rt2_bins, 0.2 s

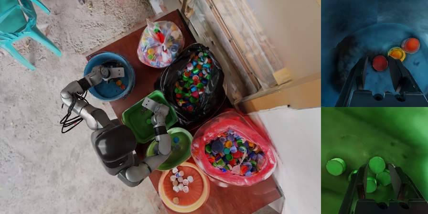R 238 79 24, -13 20 -97, 87 50 -2, 34. L 139 333 27, 34 -15 -93, -43 -90 -1, 34. Camera 214 -11 1454, 4 6 -100, 88 -48 0

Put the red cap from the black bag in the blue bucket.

0 128 128 122 128 128 128 161 126 129 150 128 126 132 143
